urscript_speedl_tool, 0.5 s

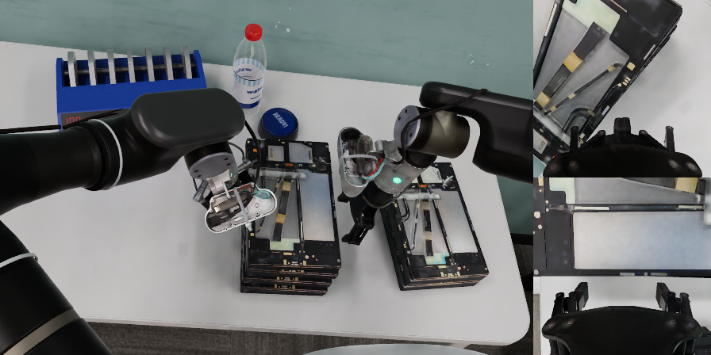R 245 797 430, -21 98 -1, -3 0 100, 70. L 54 800 444, 23 96 17, -77 29 -57, 0. Camera 932, 11 84 53, 99 -13 0

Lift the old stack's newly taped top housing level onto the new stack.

speedl(in_tool([0.034, 0.000, -0.004, 0.00, 0.00, 0.00]), a=5) # right
rq_move(0) # right
speedl(in_tool([0.017, -0.029, -0.003, 0.00, 0.00, 0.00]), a=5) # left
rq_move(255) # left
